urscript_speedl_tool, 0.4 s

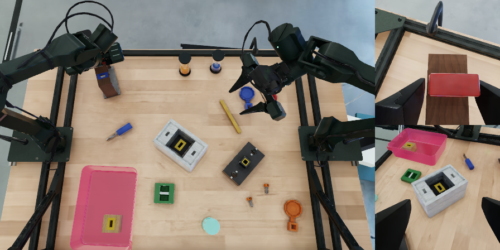R 134 659 282, -77 56 -31, -37 1 93, 65. L -317 804 499, -17 85 50, 95 1 31, 45. Camera 932, -1 95 31, 100 1 0

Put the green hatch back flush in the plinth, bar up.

speedl(in_tool([0.000, 0.000, 0.000, 0.00, 0.00, 0.00]), a=5) # right
rq_move(45) # right
speedl(in_tool([-0.002, 0.000, -0.048, 0.01, -0.01, 0.00]), a=5) # left
rq_move(81) # left
